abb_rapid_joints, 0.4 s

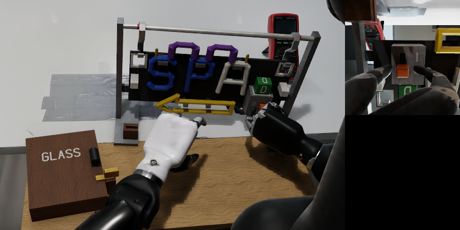R joints -32 -40 44 -3 -133 1 -5, 513 -156 97, 98 -11 -17, 11 99 -1, 31, tips -6 86 169, -6 140 177, -16 96 119, -34 97 119, -51 98 109. L joints -27 24 -44 -15 60 19 3, 433 5 97, 54 -58 -62, 60 -26 76, 58, tips -15 82 171, -16 159 177, 1 103 122, 22 107 121, 38 110 118. Camera -115 202 719, 70 -17 -70, -14 -98 10
T_ROB_R: MoveAbsJ [-31.7,-39.9,43.6,-2.6,-132.8,1.5,-4.6], vmax, fine, tool0;
T_ROB_R: g_MoveTo 30.9;
T_ROB_R: Set_thumb [-5.5,86.4,169.0];
T_ROB_R: Set_index [-5.8,140.5,177.3];
T_ROB_R: Set_middle [-16.3,96.5,119.1];
T_ROB_R: Set_ring [-33.9,97.2,118.7];
T_ROB_R: Set_little [-50.7,97.6,108.6];
T_ROB_L: MoveAbsJ [-27.2,24.0,-44.1,-15.0,60.1,19.4,2.6], vmax, fine, tool0;
T_ROB_L: g_MoveTo 58.3;
T_ROB_L: Set_thumb [-14.8,82.1,171.5];
T_ROB_L: Set_index [-15.9,159.1,177.1];
T_ROB_L: Set_middle [1.1,103.3,121.7];
T_ROB_L: Set_ring [21.8,106.7,120.8];
T_ROB_L: Set_little [37.6,109.6,117.6];

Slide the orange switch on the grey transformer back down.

T_ROB_R: MoveAbsJ [-32.0,-40.1,43.5,-2.6,-131.7,1.3,-5.3], vmax, fine, tool0;
T_ROB_R: g_MoveTo 0.0;
T_ROB_R: Set_thumb [-5.6,91.5,167.4];
T_ROB_R: Set_index [-5.8,133.5,175.7];
T_ROB_L: g_MoveTo 64.1;
